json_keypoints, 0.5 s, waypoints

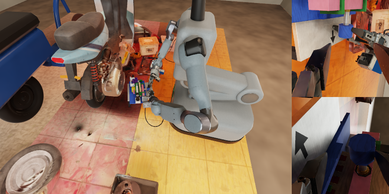R 275 -34 142, 11 95 -28, -10 29 95, 56. L 238 76 211, 38 -80 -47, 16 -44 88, 48. Camera 63 880 1126, 16 -63 -76, -97 -25 0
{"right": {"points": [262.0, -148.1, 176.2, 278.9, -45.0, 106.1, 271.3, -22.6, 178.3]}, "left": {"points": [192.1, 171.9, 267.0, 243.6, 61.3, 241.1, 232.9, 91.6, 180.7]}}

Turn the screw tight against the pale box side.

{"right": {"points": [250.9, -114.4, 235.7, 279.7, -44.5, 135.1, 262.0, 3.0, 191.7]}, "left": {"points": [191.8, 171.8, 266.9, 243.3, 61.1, 241.0, 232.6, 91.6, 180.5]}}
